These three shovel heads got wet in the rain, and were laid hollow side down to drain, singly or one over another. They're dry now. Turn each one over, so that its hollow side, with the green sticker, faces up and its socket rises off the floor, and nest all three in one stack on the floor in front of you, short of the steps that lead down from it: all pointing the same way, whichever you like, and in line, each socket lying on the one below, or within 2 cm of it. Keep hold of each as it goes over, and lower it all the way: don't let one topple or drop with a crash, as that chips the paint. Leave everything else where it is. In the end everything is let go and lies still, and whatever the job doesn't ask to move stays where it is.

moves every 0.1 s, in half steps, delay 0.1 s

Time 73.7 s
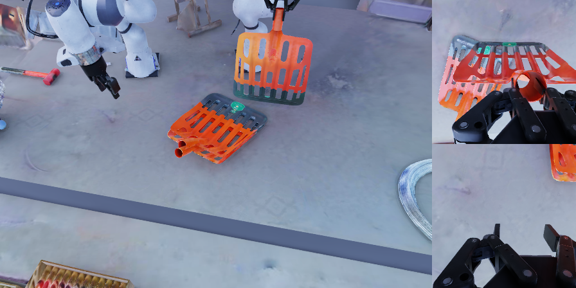C552 R407682451509599513581500442066e403591560 L556639503503600501596497472029e550593620

L406510529500540508490
L408512529500540508490
L412512531500540508490
L428520531500534508490
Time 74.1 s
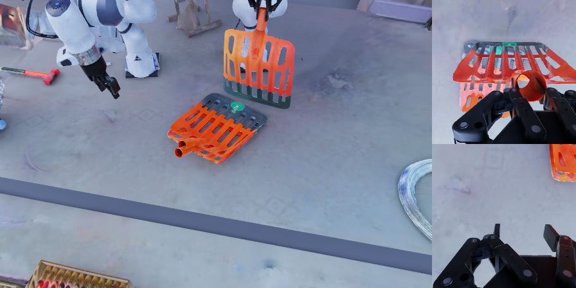C552 R407682451509599513581500442066e403591560 L542640504503600500589497455029e551594621

L444526529500528508490
L466534528500520508490
L480538526498514508490
L486538516498510508490
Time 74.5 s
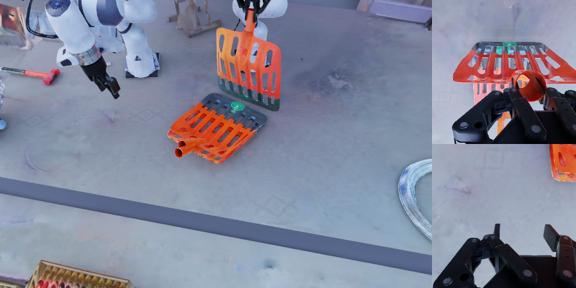C552 R407682451509599513581500442066e403591560 L535643506503600502584498446029e552594622

L484538508498508508490
L468532482498508508490
L453526459498508508490
L455520457498506508490
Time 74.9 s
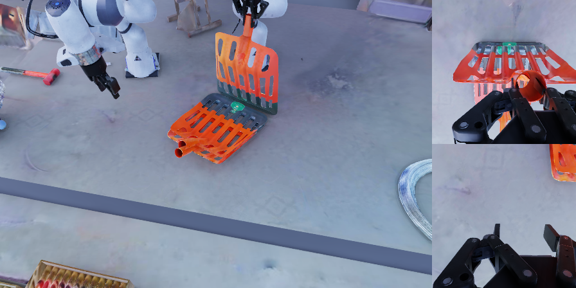C552 R407682451509599513581500442066e403591560 L532647504504600499583497445029e552594621

L449524447502504508490
L443530439504502508490
L437534429506500508490
L445532443506498508490
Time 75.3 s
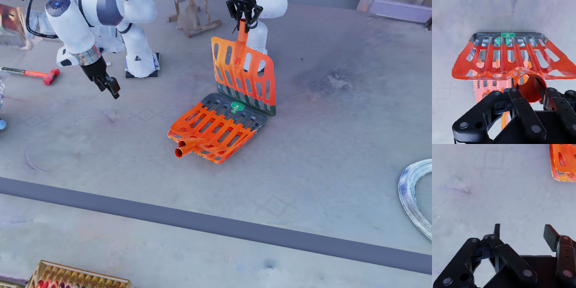C552 R407682451509599513581500442066e403591560 L526648496503600497582496442029e551592614

L445538441508498508490
L445544439508498506490
L441548435508498506490
L453544451508498504490
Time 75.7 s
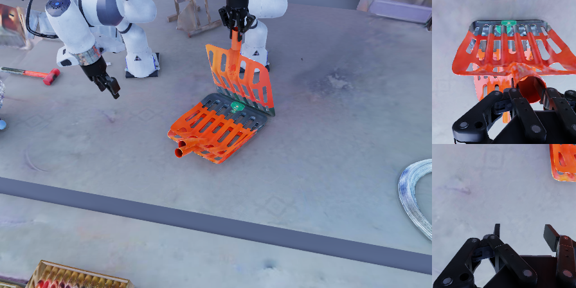C552 R407682451509599513581500442066e403591560 L519651485502600497581497442029e550589603

L453548451508496504490
L453554449508496502490
L449560443506498502490
L459554457508500502490
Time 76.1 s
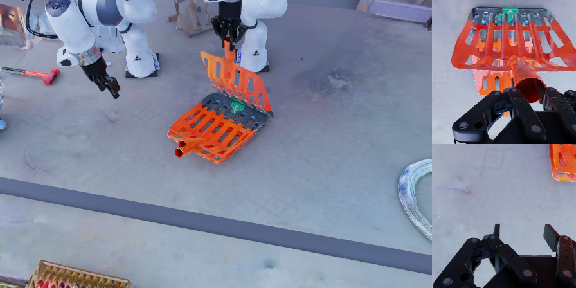C552 R407682451509599513581500442066e403591560 L512655476500600497582498443029e549589593

L459560455508500500490
L457564453508500500490
L453570447508500500490
L460564461508500500490
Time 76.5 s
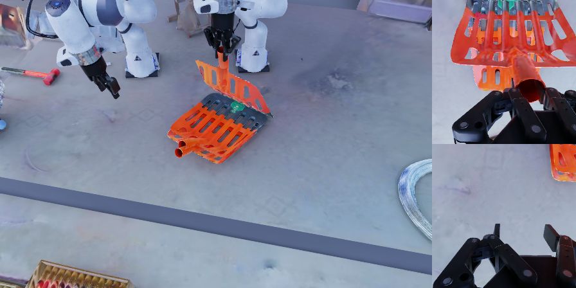C552 R407682451509599513581500442066e403591560 L506660468500600497582498443029e548589582

L461570459508500500490
L461574459508500498490
L457580453508500498490
L464572468508500498490
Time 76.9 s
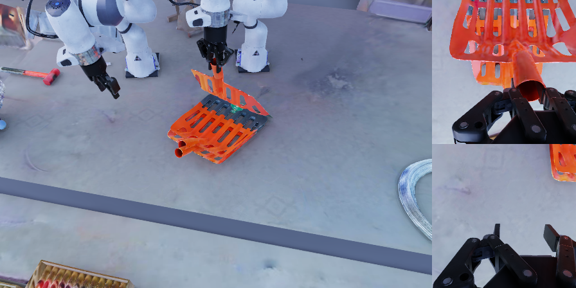C552 R407682451509599513581500442066e403591560 L500666459500600497582499443029e547591572

L464578466508500498490
L464582466508500498490
L460588461508500498490
L468578474508500498490
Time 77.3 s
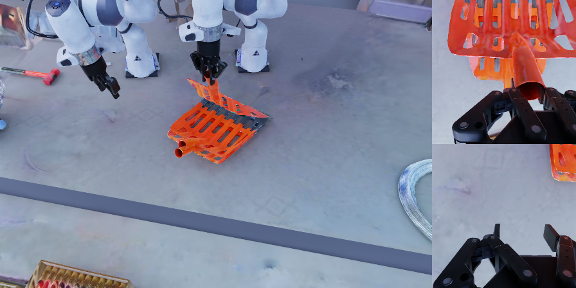C552 R407682451509599513581500442066e403591560 L495673451499600497582499443029e546595562

L466584472508500498490
L466588472508500498490
L464596466506500498490
L472582476506500498490
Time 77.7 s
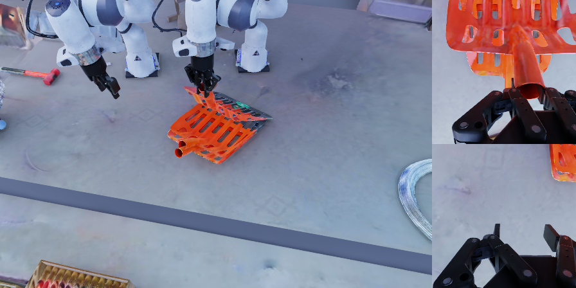C552 R407682451509599513581500442066e403591560 L490682445499600498582499443029e545599553

L472588476506500498490
L472592476506500496490
L470598472506500496490
L478584478506500496490
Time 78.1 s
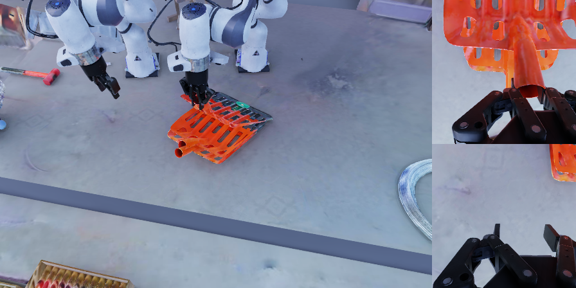C552 R407682451509599513581500442066e403591560 L485691439499600498582500443029e543605545

L478590478506500498490
L480596476
L478604474
L484590482
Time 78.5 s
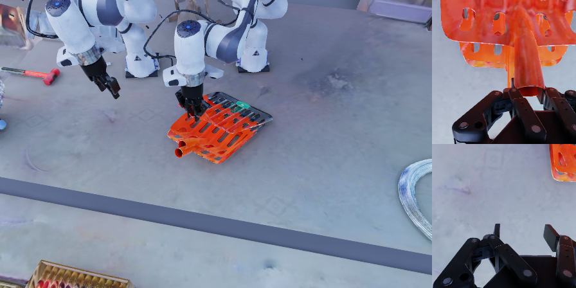C552 R408682451509599513581500442066e403591560 L481701434498600499582501443029e540611538

L486592486504500496490
L488588490504500494490
L490584494504500494490
L494574498504500494490
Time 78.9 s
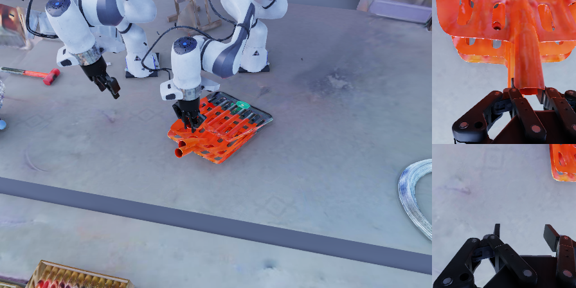C552 R407682451509599513581500442066e403591560 L478710430498600498582501443029e538617533

L496568502504500496490
L498562506504500496490
L500558508504500496490
L502556508504502496490
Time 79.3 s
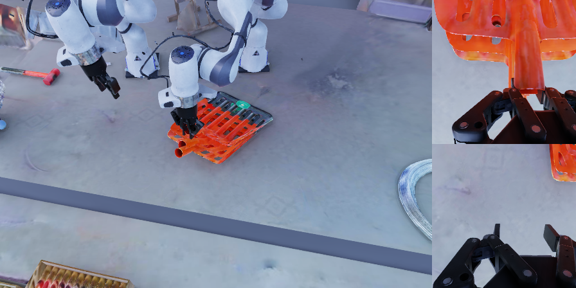C552 R408682451509599513581500442066e403591560 L477715428498600498582500443029e537620530

L504550510504502496490
L506550510506502496490
L506550510506500494490
L506552510504502494490
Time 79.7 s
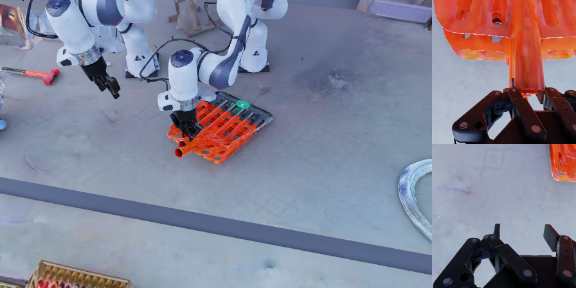C552 R407682451509599513581500442066e403591560 L476717427498600498582501443029e536622529

L506554512504502494490
L506548514504502494490
L508544516504502494490
L510540518506502494490
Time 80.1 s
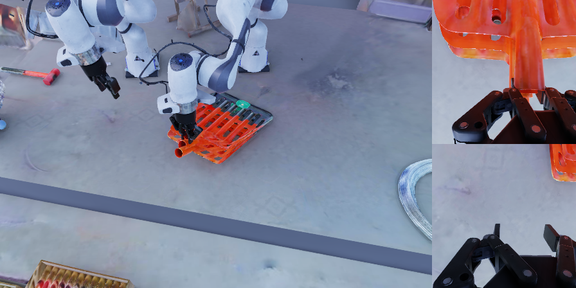C552 R407682451509599513581500442066e403591560 L475719426498600498582501443029e535623528

L510536518506500496490
L510536518506500496490
L510536518506500496490
L510532518504502496490
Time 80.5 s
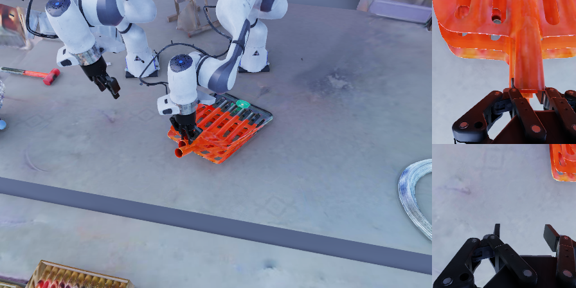C552 R407682451509599513581500442066e403591560 L475720426498600499582501443029e535624528

L508528518504502496490
L508528518504502496490
L506516508504502496537
L504504496504502496537
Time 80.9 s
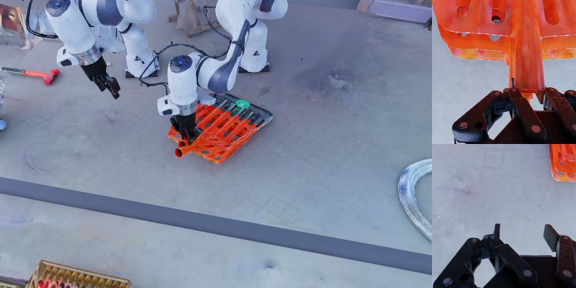C552 R407682451509599513581500442066e403591560 L475720426498600499582500443029e535624528

L504504496504502496537
L502504498504502496529
L500464502504502498516
L498424506
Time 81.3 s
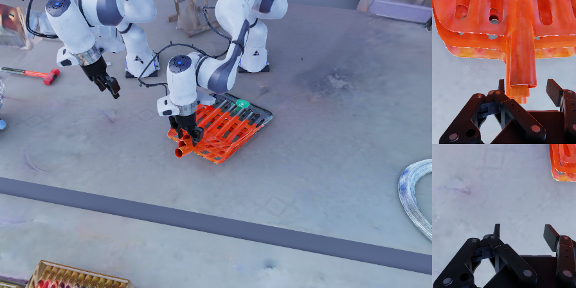C552 R407682451509599513581500442066e403591560 L476719425500600499582499443066e534624528

L500388506
L500364512
L500356516504504500500
L496356520506504502500
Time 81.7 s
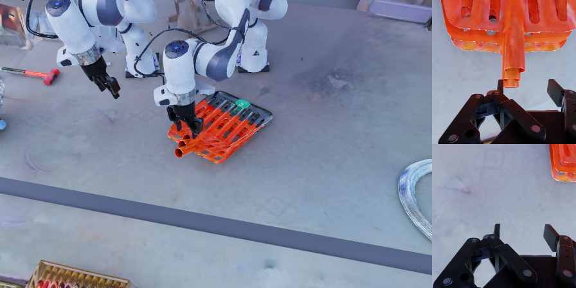C552 R407682451509599513581500442066e403591560 L477698423502600497583497445066e534622530

L494404520506506504500
L492452518508506504500
L490494516508506506500
L490514516510506506500
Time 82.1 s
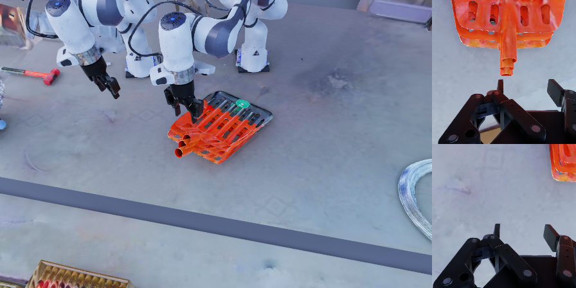C552 R407682451509599513581500442066e403591560 L477687423503600497583496445066e533620531

L490516516508506506500
L492514516508506504500
L496510512506506504500
L498506508504504502500
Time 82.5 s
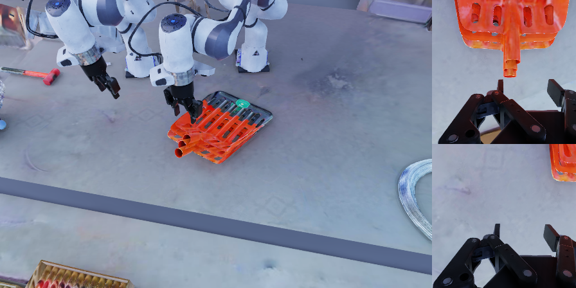C552 R408682451509599513581500442066e403591560 L476688425501600499582499443066e533621531

L500500506
L502498504
hold
hold
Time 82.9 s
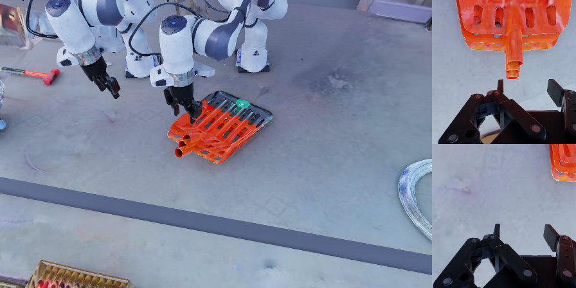C552 R408682451509599513581500442066e403591560 L476689425500600500582500442066e533621531

hold
hold
hold
hold
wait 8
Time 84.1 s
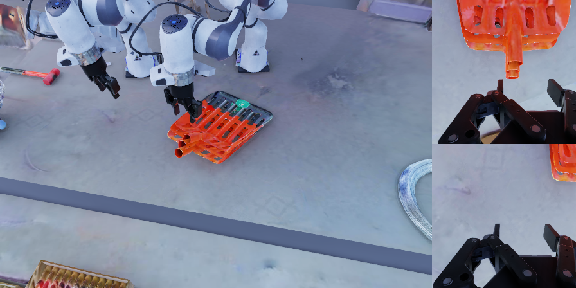C552 R408682451509599513581500442066e403591560 L476688425500600500582500442066e533621531

hold
hold
hold
hold
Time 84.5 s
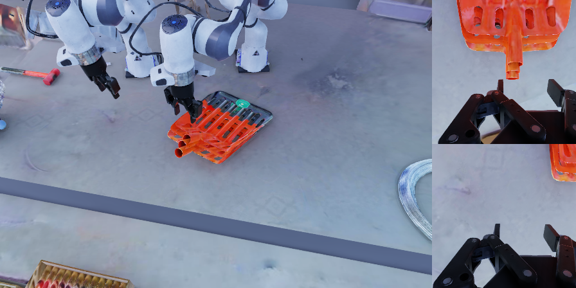C552 R408682451509599513581500442066e403591560 L476688426500600500582500442066e533621531

done
